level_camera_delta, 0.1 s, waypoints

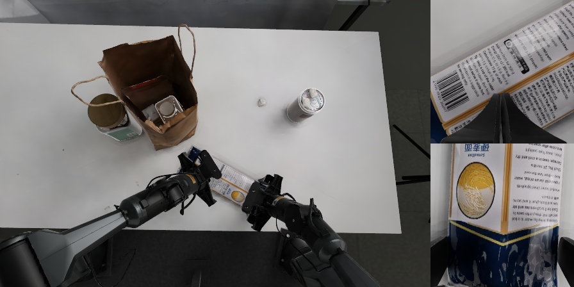R 139 731 -40, -27 95 14, 44 -1 90, 93. L -10 712 30, 37 90 23, 54 -1 -84, 0. Camera 747, 2 99 17, 100 -2 0

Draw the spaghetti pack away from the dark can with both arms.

R482500498499493500493 L480502490497496504500
